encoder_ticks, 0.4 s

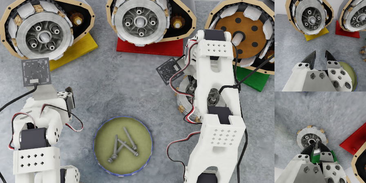R joints -1 31 -27 88 34, 249 -122 57, 1 0 -100, 88 48 1, 5. L joints -14 -65 58 50 -88, 181 138 120, 74 9 -67, 13 -99 2, 27. Camera -23 -2 567, 42 -1 -91, 2 -100 1
2039,2402,1738,3051,2439,5,1889,1311,2713,2615,1051,27

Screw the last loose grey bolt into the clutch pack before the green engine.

2055,2423,1721,3059,1934,1,1889,1311,2713,2615,1051,28
